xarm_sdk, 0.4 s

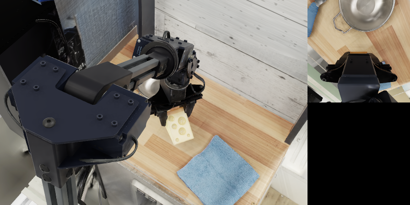R 283 39 58, -6 -5 -100, 83 -55 -2, 36. Camera -12 -130 632, 44 31 -84, 58 -81 0
arm.set_servo_cartesian([283.3, 39.4, 58.3, -178.8, 4.2, 56.6])
arm.set_gripper_position(542)

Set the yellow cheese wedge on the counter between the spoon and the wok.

arm.set_servo_cartesian([246.6, 103.2, 75.0, -179.6, 3.2, 100.5])
arm.set_gripper_position(0)
